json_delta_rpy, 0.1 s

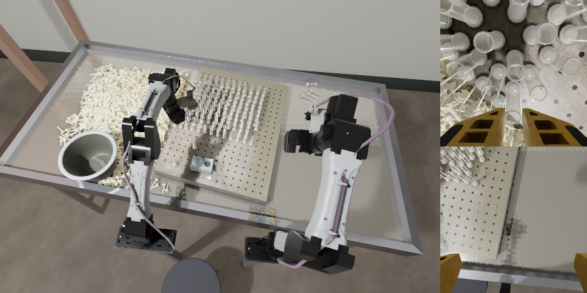R 272 -272 351, 45 0 -89, 1 -100 1, 94. L 492 188 119, 8 -12 -99, -81 -58 1, 12. Camera -103 -25 958, 49 2 -87, 8 -100 2

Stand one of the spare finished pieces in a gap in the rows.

{"left": {"position": {"x": 0.0, "y": -0.8, "z": 0.1}, "rotation": {"roll": -0.2, "pitch": 0.0, "yaw": 0.0}, "grip": 0.10}}
